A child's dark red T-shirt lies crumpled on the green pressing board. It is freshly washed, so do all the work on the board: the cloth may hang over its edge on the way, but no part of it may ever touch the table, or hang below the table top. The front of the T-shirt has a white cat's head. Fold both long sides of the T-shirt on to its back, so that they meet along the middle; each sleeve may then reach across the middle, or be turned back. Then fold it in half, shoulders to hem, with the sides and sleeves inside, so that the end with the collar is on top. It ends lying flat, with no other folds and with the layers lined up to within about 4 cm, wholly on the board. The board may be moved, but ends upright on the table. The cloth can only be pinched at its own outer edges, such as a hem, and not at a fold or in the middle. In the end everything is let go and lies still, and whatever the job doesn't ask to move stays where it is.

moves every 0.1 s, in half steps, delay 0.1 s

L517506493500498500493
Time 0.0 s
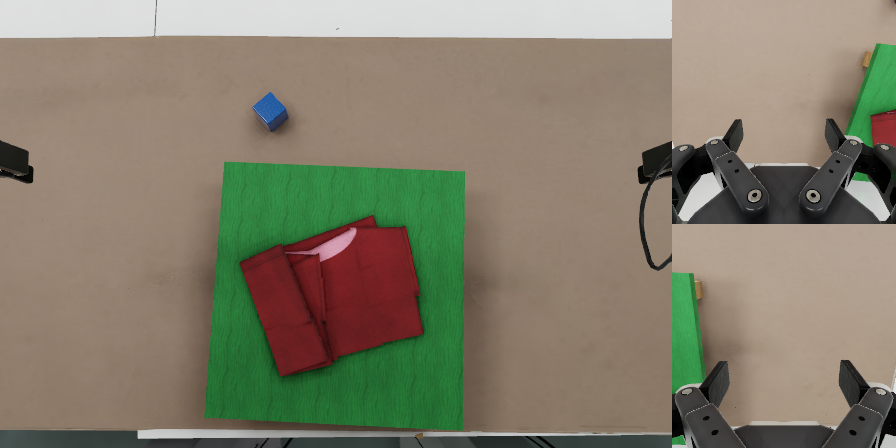C582 R600632280499600497600501499087e597581165 L392632281499600497600502506087e393581164

L534512484500496500493
L577526464498492498486
L612538446498486498492
L643546426498484498486
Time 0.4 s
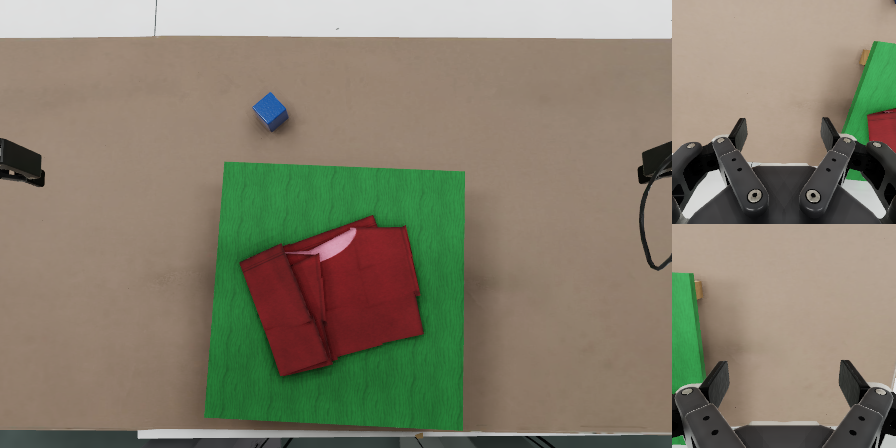C582 R600632280499600497600501499087e597581165 L402636278499600494600502509073e395580162

L656550416500482498493
L659552409499480496486
L654552408499480496492
L651554409499480496485
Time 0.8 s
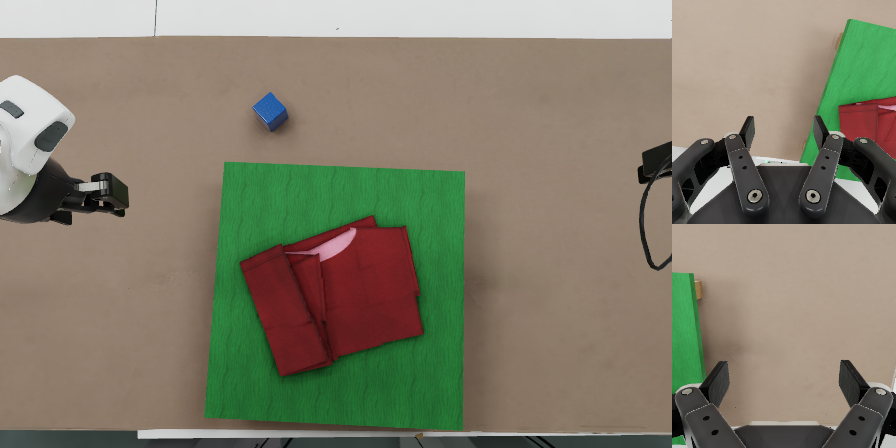C582 R600632280499600497600501499087e597581165 L424643268499600492599502516059e397579157

L649554411499480496492
L649554413499478496485
L650554415499478496493
L650554415499478496486
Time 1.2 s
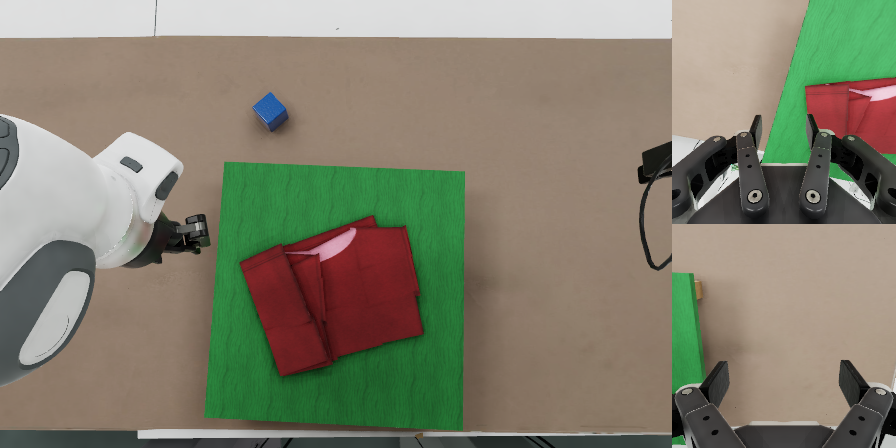C582 R600632280499600497600501499087e597581165 L448651256501599489597502525043e400579153

L650554417499478496493
L644556420499480496490
L639558425499480496500
L612572444499484496500
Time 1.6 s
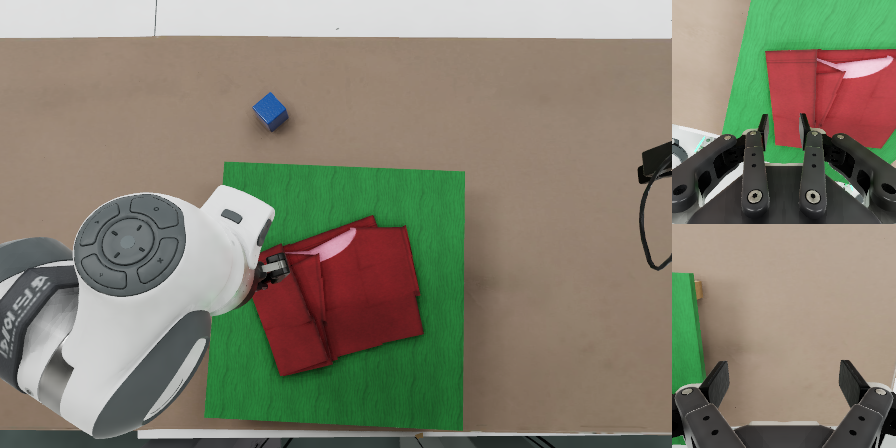C582 R600632280499600497600501499087e597581165 L471658244502599489594502533033e403579152

L588584460497486496500
L553580479497490494500
L529570491497492494500
L514546498497494496500
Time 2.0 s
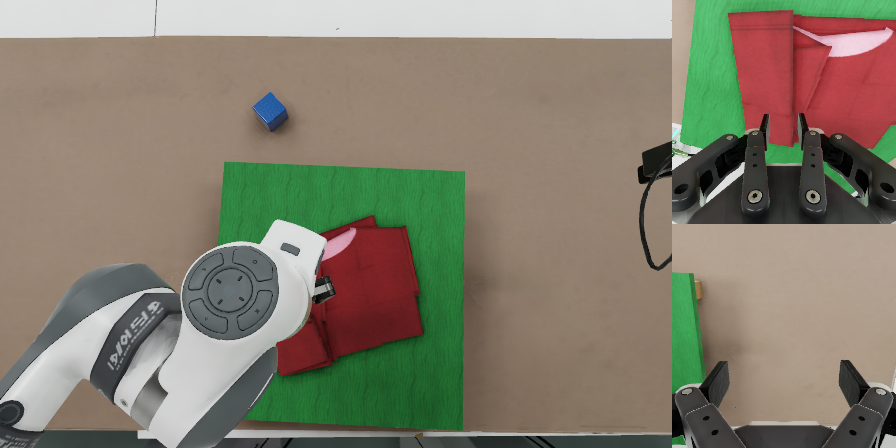C582 R600632280499600497600501499087e597581165 L480670239503599489593501536033e405579154

L510524498499494496500
L510508496499494496500
L510502496501494496500
L510502496
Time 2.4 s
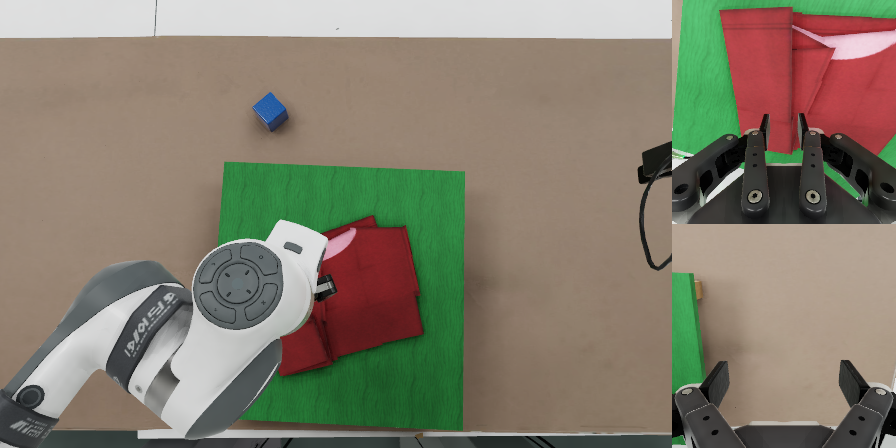C582 R600632280499600497600501499087e597581165 L481672239503599488593501537033e405580155

L510502496
L505504495
L503502495
L501500496
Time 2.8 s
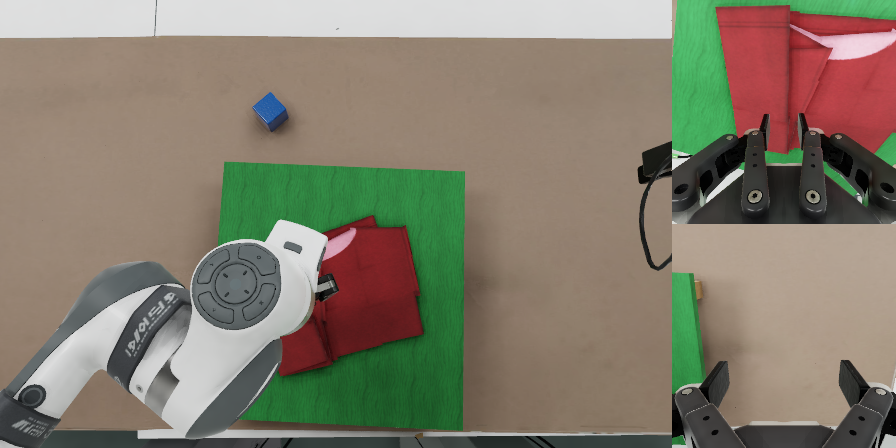C582 R600632280499600497600501499087e597581165 L482673239505599488592500539033e405580155

L499498496
L498498498
L496496499
L496496499
L496496499
L496498499
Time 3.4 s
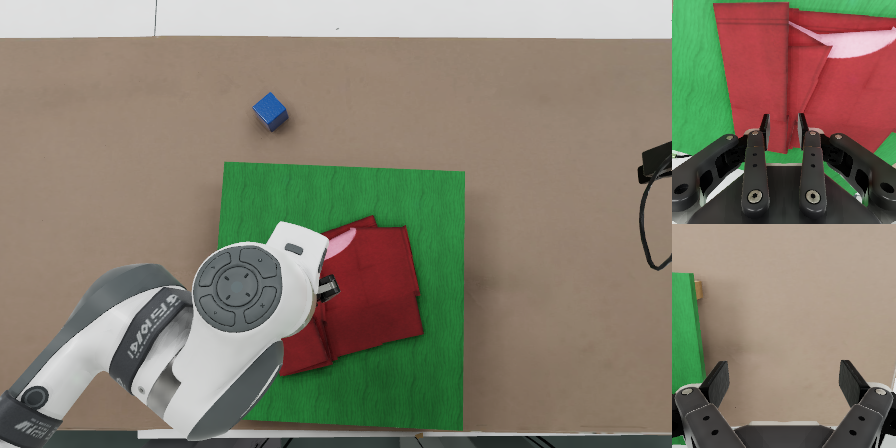C582 R600632280499600497600501499087e597581165 L482673239505599489592500539033e405580155

hold
hold
hold
hold
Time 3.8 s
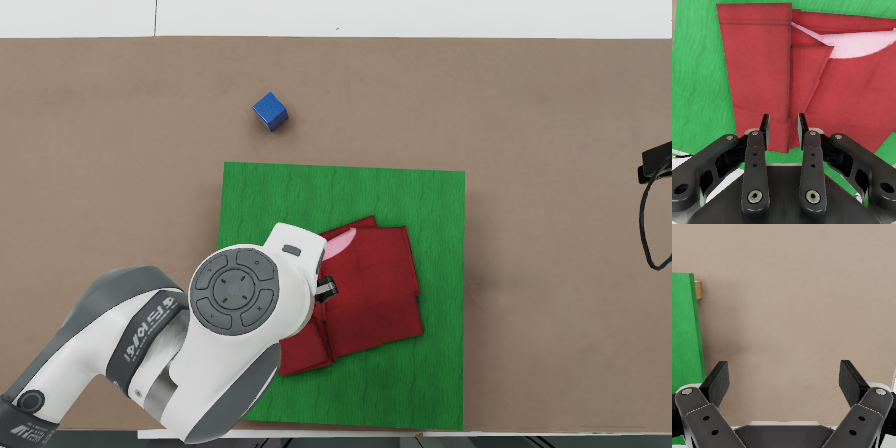C582 R600632280499600497600501499087e597581165 L481673239505599489592500539033e405579154

hold
L500516500
L500532500
L500554500
L500570502
L503562504
L505550505
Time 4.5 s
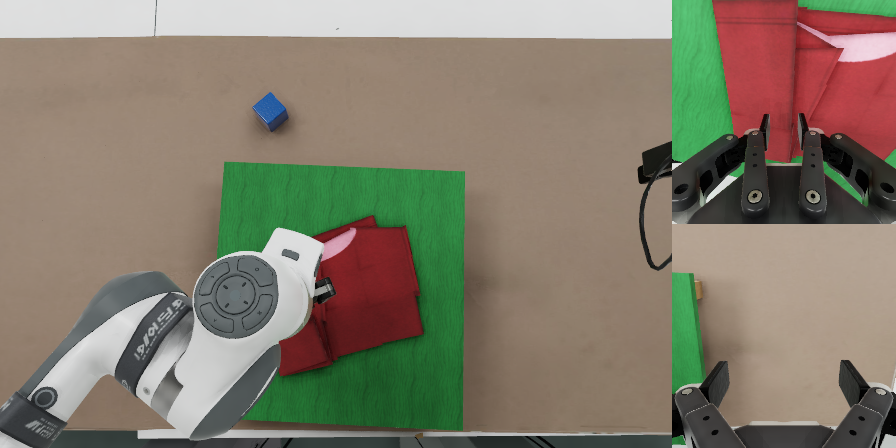C582 R600632280499600497600501499087e597581165 L480680238505599490592499540033e405579154

L507532507
L510518508
L510512508
L510510508
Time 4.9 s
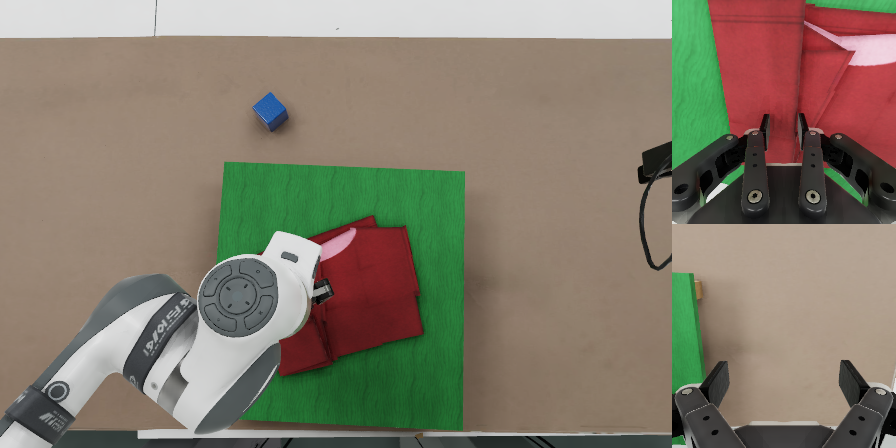C582 R600632280499600497600501499087e597581165 L480683238505599490592499540033e405580155

L510510508
L510510508
L510508508498504500466
L508506509498504500466
L508502509498504500468
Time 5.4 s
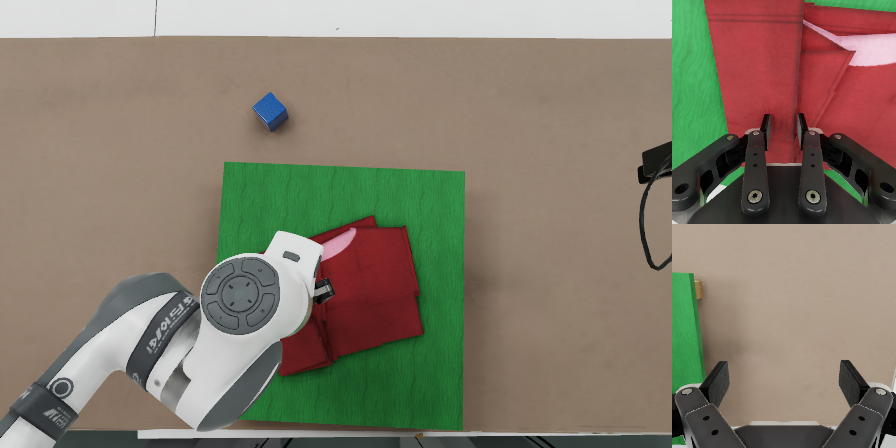C582 R600632280499600497600501499087e597581165 L481684238506599489592499540017e405580156

L505500507498504502483
L501502504498502502485
L498500500498502502485
L496500499499502504485
